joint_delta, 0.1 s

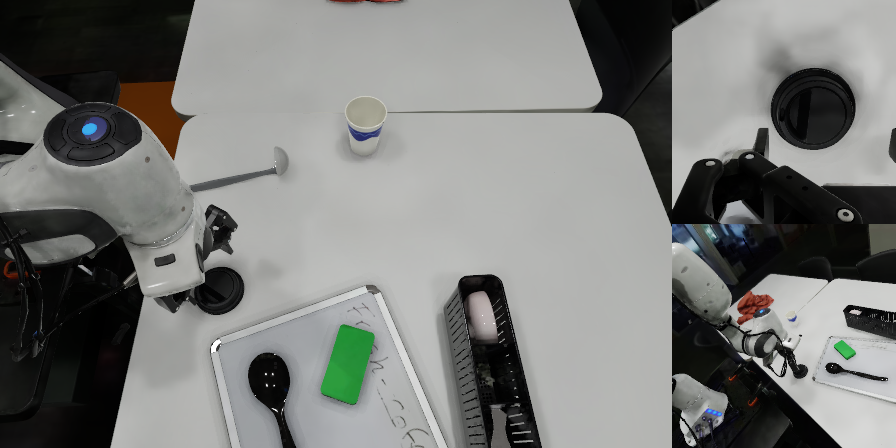R joints -34 30 8 -146 -41 174 44, 397 -121 65, 0 1 -100, 53 85 1, 88. Camera 585 -363 682, 1 46 -89, 100 -5 -1

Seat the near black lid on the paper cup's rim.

R508504494504501497504500
